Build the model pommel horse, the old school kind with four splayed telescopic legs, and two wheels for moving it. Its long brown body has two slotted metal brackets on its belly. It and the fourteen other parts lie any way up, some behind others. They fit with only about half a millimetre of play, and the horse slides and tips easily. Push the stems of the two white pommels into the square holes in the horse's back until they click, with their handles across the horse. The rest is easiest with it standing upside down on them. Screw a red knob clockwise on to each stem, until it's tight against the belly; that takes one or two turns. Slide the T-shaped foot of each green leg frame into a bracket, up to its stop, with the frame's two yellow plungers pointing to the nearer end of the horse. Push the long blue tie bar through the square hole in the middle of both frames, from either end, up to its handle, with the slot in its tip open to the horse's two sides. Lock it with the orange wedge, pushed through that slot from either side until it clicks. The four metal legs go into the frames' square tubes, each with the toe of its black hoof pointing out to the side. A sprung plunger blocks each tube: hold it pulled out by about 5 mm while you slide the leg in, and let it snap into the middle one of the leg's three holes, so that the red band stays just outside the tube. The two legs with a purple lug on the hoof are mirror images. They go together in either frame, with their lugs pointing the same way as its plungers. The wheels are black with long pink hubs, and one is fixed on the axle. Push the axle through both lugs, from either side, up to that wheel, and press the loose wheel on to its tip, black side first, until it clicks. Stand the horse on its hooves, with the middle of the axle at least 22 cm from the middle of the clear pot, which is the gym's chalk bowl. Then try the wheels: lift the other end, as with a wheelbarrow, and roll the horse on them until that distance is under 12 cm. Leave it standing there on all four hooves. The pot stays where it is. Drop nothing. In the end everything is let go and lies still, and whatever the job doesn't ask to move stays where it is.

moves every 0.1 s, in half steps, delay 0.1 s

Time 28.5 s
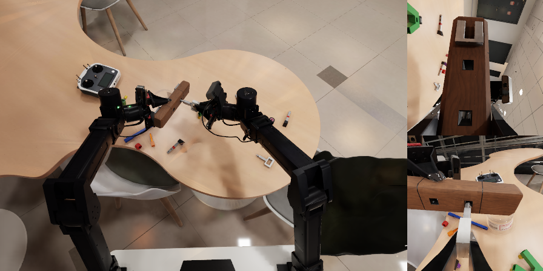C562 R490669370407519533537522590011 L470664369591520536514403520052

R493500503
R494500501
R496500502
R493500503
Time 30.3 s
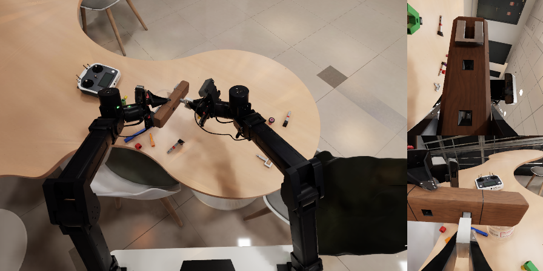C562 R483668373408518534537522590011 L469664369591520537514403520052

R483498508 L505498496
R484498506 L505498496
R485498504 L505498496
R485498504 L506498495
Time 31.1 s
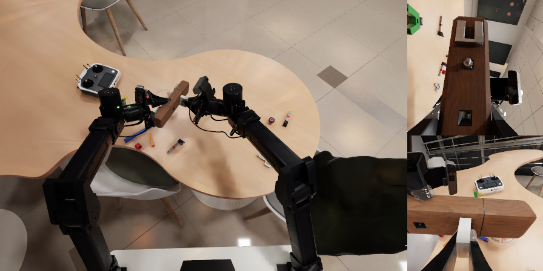C562 R480668375408518534537522590011 L469664369591520537514403520052

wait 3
R496500499
R494502501501498503490
R492502502
R491500503 L504500498
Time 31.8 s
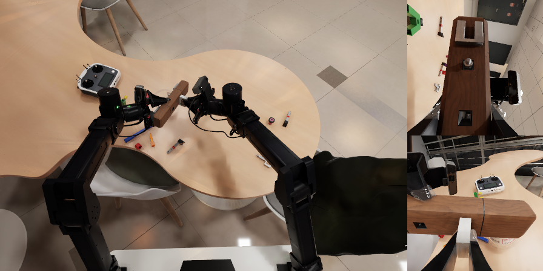C562 R479668375407518533537522590011 L469664369590521538514403520052

R493500503 L505498496
R494500501 L506498495
R496500499 L507498493
R497500498 L507500493
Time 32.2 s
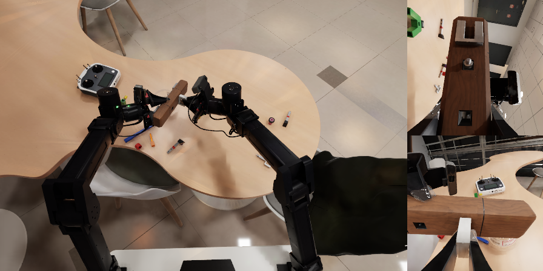C562 R478668375407517533536522591011 L468664370590521538514403520052

R497500498 L507500493
R497502498 L507498493
R497500498 L507500493
L506500495
L506498495
L506498495
L506498495
L506498495
L506498495
R498500499 L502498497
R500500500 L499500502
hold
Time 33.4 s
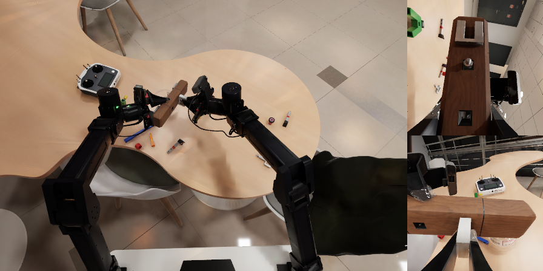C562 R478668375407517533536522591012 L468664370590521538514403520052

hold
hold
hold
hold
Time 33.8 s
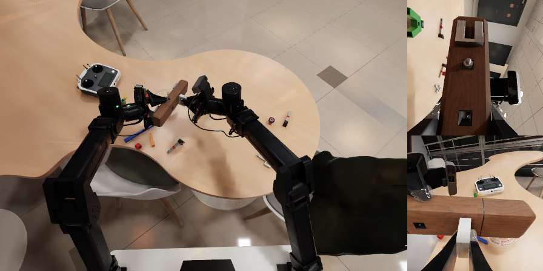C562 R479668376407517533537522590012 L468664370590521538514403520052

hold
hold
hold
hold
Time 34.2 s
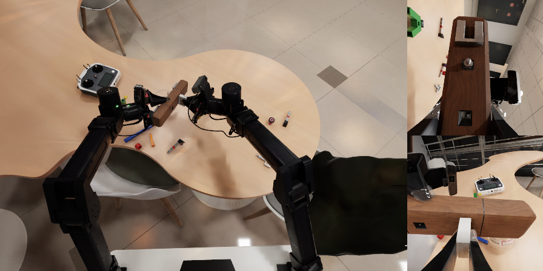C562 R478668376407517533537522590012 L468664370591520537514403520052

R500500500500500500540
R500500500500500500540
R503500502500500500539 L492504512502492504490
R501500496498496499519 L488508518503488507490
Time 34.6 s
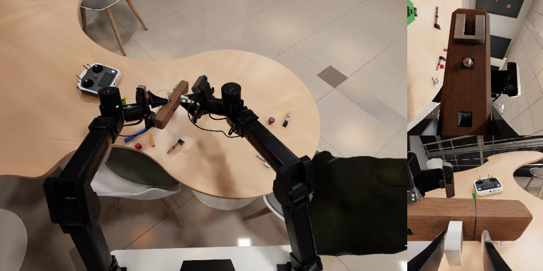C562 R479668377408518535539522590052 L470663367594518531512403519052

R496498492500496500506 L487508523503486507490
R496498492 L487510523503486507490
R496498495 L485508521501486506490
R499496497 L488508518501488506490
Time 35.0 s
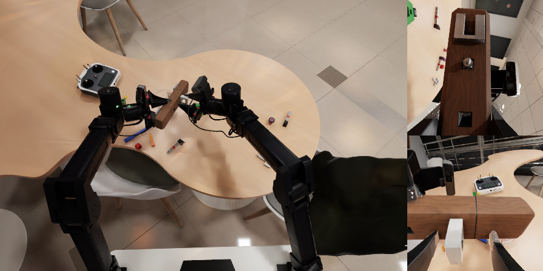C562 R478669375407518533537522590058 L470663368593518532513403519052

R545496494 L488506514499490504490
R587496489502504497500 L490506510499492504490
R626514503505510489500 L487504508499494502490
R644534523510516482500 L487502508
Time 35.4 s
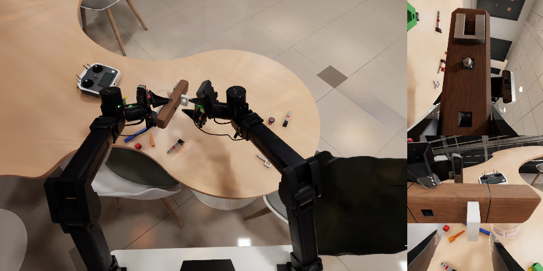C562 R485670372407520531535523591058 L471664369592520534514403519052

R645562519506516477500 L489500505
R642570507504514476500 L495500504
R639564491504512476500
R639560484506512477500
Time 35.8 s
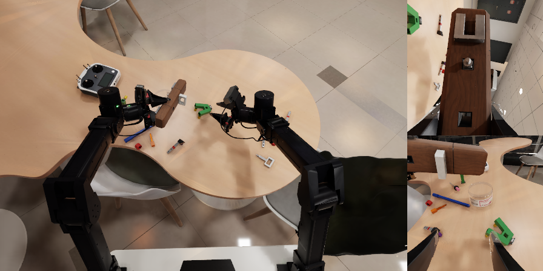C562 R514682373414531540546514588058 L469664369591520536514403519052

R637562472503512478500 L532514503494498501490
R636562464502510479500 L567528505487498501490
R630562451501508481500 L606542497480500501490
R625562440500508483500 L621552493477500499490
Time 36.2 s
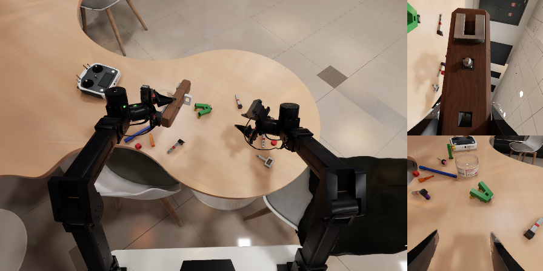C562 R538693365421541546552507585058 L480667370591522535514404525052

R617560427500506483500 L620552490477496499490
R614558418498506484500 L617550488477494499490
R605556407497506486500 L616548482478492500490
R596558398496506488500 L615546477478492500490
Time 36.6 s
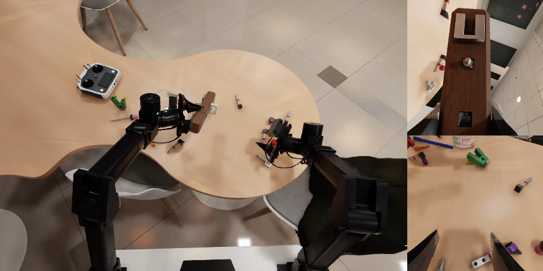C562 R558704350427548548556502583058 L503676366591527533514409538052

R575550404498504489500 L596540476481494499490
R561542411498502492500 L581534477485494497490
R543528430 L556524485489494498490
R531522444 L542518488493494500490
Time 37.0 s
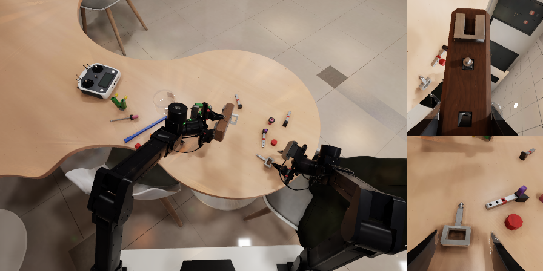C562 R570711334431553549558499582058 L520682361590530532512413548052

R515512467 L523512494
R507506483 L507508500
R506502492 L499506504
R506504492 L498506506
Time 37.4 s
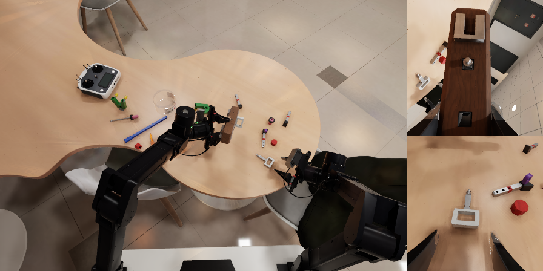C562 R571712331431553549557498582058 L522683360590531532512414549052

R506504492496504502500 L499504504
R505504493 L501504503
R504502498
hold
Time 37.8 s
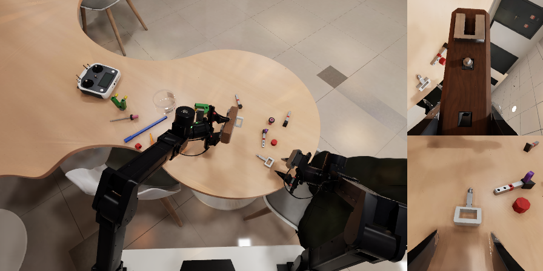C562 R571713330431553549557499582058 L522684360589531532512414549052

hold
hold
hold
hold
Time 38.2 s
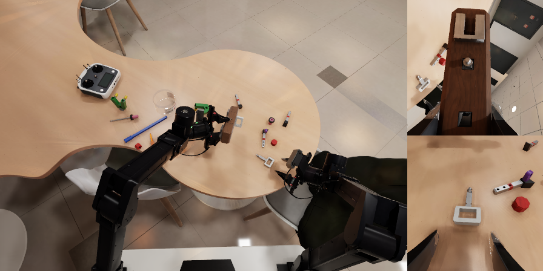C562 R571713330431553549558500581058 L522684360589531533512414549052

R489510509
R475520519
R471524521
R475524522500502500500
R482522519
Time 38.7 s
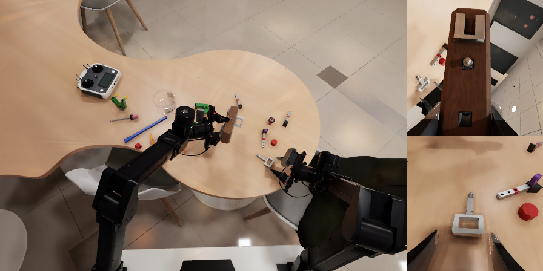C562 R566716333430551549557500582058 L522684360589531533512414549052

R486522517
R490516515
R492514512
R497510508
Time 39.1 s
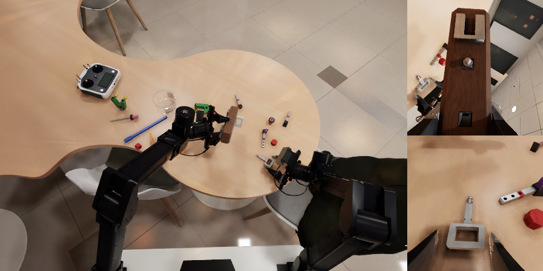C562 R563718335429551549558500582058 L522684360589531533512414549052

R501508506
R502506504
R501506503
R502506501
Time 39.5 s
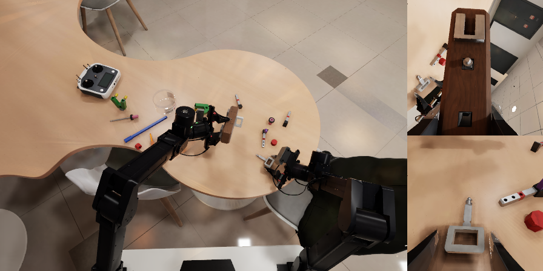C562 R563718336429551550558501582058 L522684360589531533512414549052

R503506502
R502506501
hold
hold
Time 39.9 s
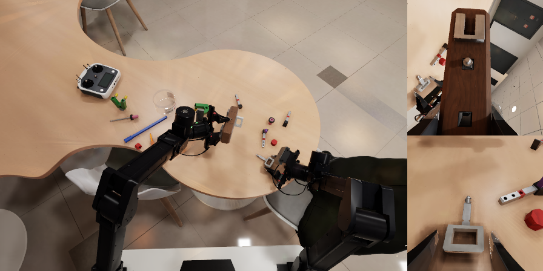C562 R563719336430552550558500581058 L522684360589531533512414549052

hold
hold
R500500500500500500472
R500500500499500502472
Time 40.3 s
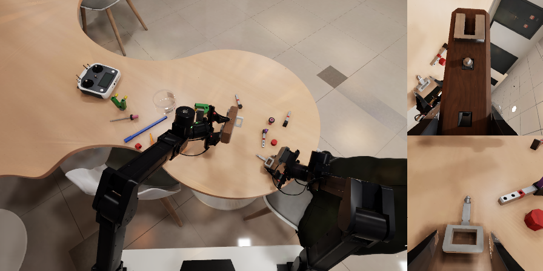C562 R563719336430552550558500581047 L522684360589531533512414549052

R500500500499500502483
R500500500499500502490
R500500500500500500490
R500500500500500500490
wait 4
R502460487
R504422473
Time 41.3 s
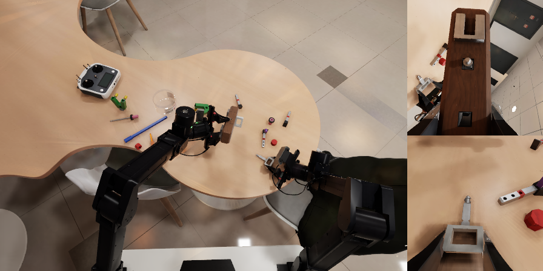C562 R563718335430552549558501581041 L522684360589531533512414549052

R487408494525490485490
R470422516547478469490
R457432538565472457490
R457432553575474454490
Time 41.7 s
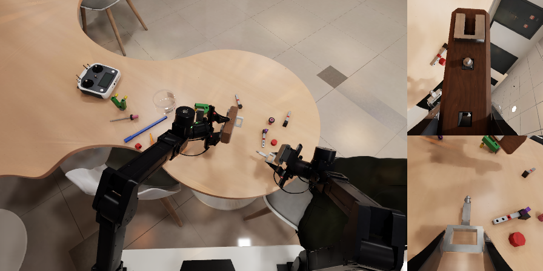C562 R559703336432550554548474584041 L522684360589531533512414549052

R450424556580476453490
R447416553584478455490
R449412543579482462490
R454414536571486466490
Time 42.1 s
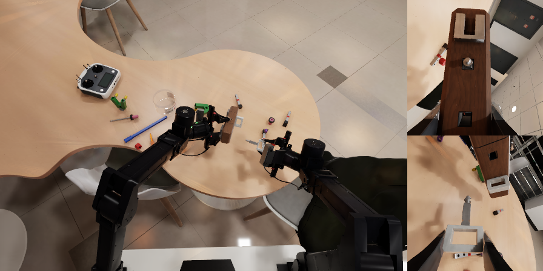C562 R548690345435539565523428566041 L522684360589531533512414549052

R458438530549492478490 L500502500498500499490
R459462525528498488490
R477482516513502495490
R493490510508502498490
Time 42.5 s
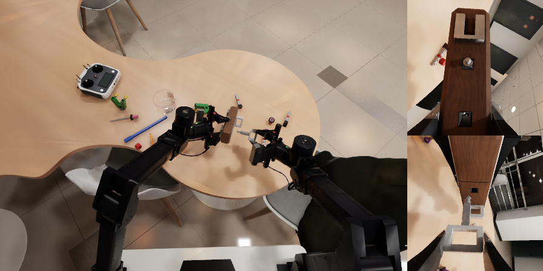C562 R541684348435532569513415551041 L522684360589531533511414550052

R503490507506502499490
R504492505
R504492505
R504492505
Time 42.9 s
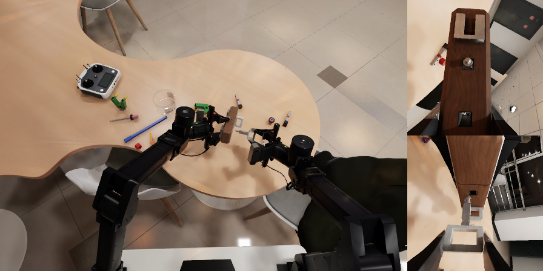C562 R541683349435531570513414550041 L522684360589531533511414550052

R502492504
R501492503
R501494503
R499496502
hold
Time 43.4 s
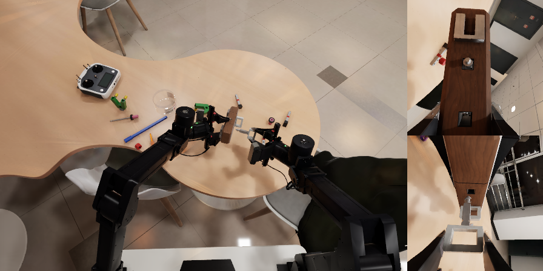C562 R541683349436531570513414549041 L522684360589531533511414550052

hold
hold
R499498504502494501490
R499500509502490504490
R496504509502486508490
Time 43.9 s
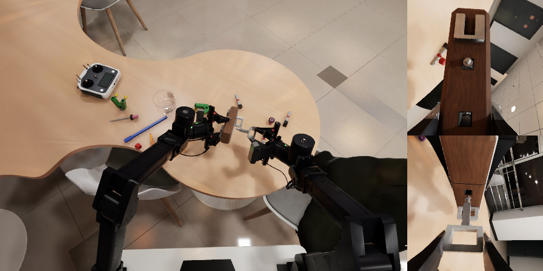C562 R541682351434529569512413548041 L522684360590531532511414550052

R496508509500484507490
R489504505500488507490
R486504503499494504490
R488504499
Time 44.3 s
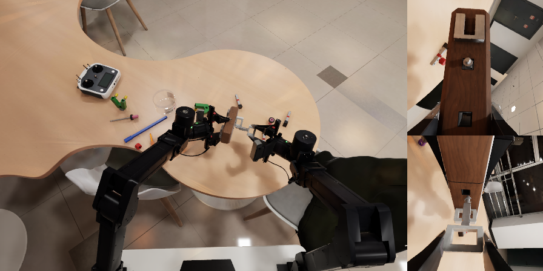C562 R540682352429526566512413548041 L522684360590531532511414550052

R494506498
R498506499
R498506499
R498506499
R498506499
R498504499
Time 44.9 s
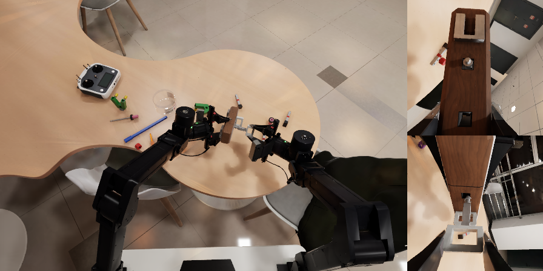C562 R540683352429526566513413548041 L522684360590531532511414550052

R498504499
hold
hold
hold
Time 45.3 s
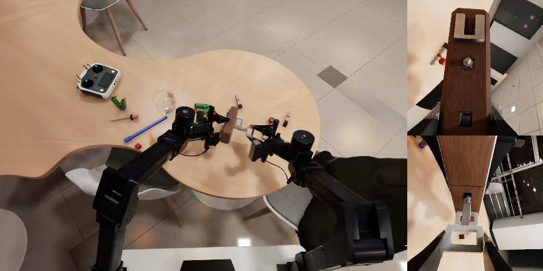C562 R539683352429526565513414549041 L522684360590531532511414550052

hold
R498500499
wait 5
R498500499
R498502499498500499490
R496500499
R496500502
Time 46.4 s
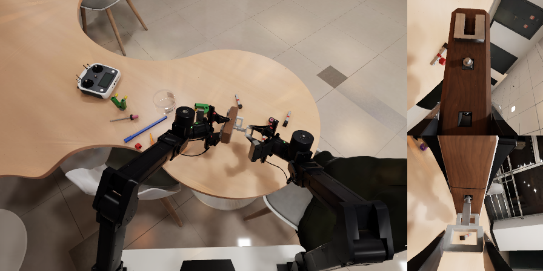C562 R539683352428527564513414550041 L522684360590531532511414550052

R495498504
R495498504
R495500504
R495498504
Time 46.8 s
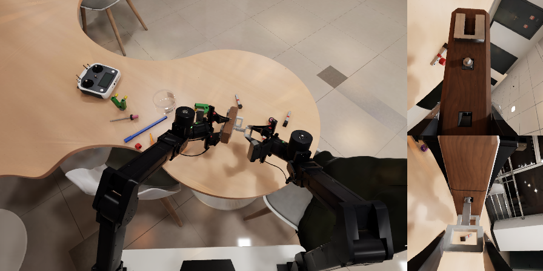C562 R538683352429527565512414549041 L522684360589531533511414550052

R492498504
R488500507
R489498505
R493498503 L505500496
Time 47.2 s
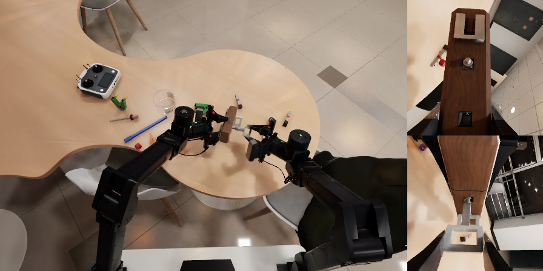C562 R537683353429527565513414550041 L521684361589531534511414550052

R494498501 L507498493
R494498501 L507498493
R494498501 L506498495
R494498501 L505498493
R494498498 L503498495
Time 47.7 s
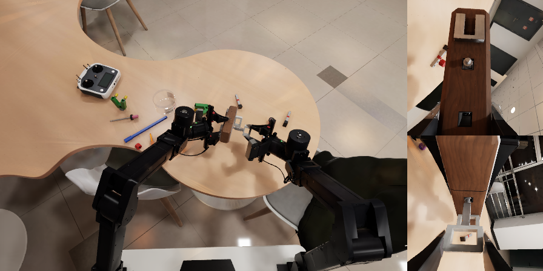C562 R537683353429527565513414550041 L522684361589531534511414550052

R494498498 L503500495
R494498498 L503500495
R496498499 L503498495
hold
R509500504 L489500512
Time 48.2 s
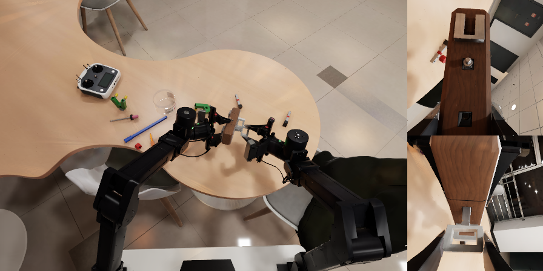C562 R535683352428527564512414550041 L524684359590530531512414550052

R508500503 L488500511
R508500503 L490500510
R497500501 L490500510
R491500499500506500490 L492502509
R486500503500506500490 L492500509
R482500502 L495500507
R479500503
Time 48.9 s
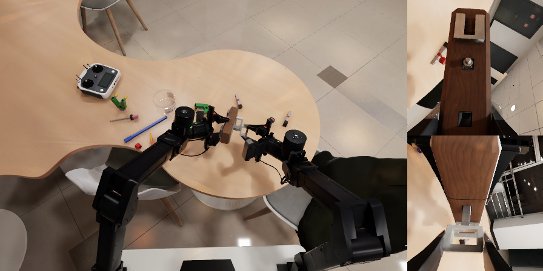C562 R534683353430527566513414549041 L522684360590530532511414550052

R477500501
R477498499 L504500498
R477498499 L506498495
R475498498 L509498494
